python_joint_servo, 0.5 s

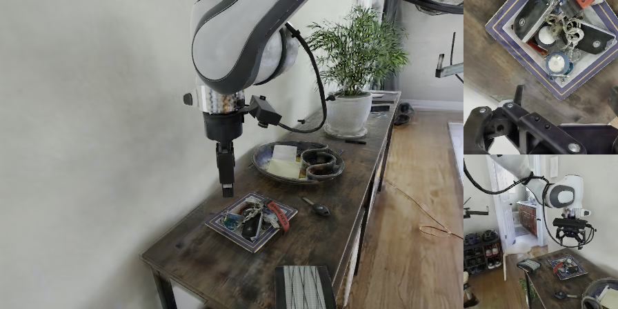R joints 15 33 -12 -98 9 132 -39, 673 56 110, 1 2 -100, -60 80 1, 88. Camera 384 430 395, 54 -74 -41, -83 -56 -8
arm.servo_j([0.256, 0.582, -0.206, -1.703, 0.163, 2.297, -0.672])
arm.gripper.move(0.088)

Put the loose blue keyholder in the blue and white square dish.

arm.servo_j([0.271, 0.570, -0.217, -1.708, 0.139, 2.274, -0.645])
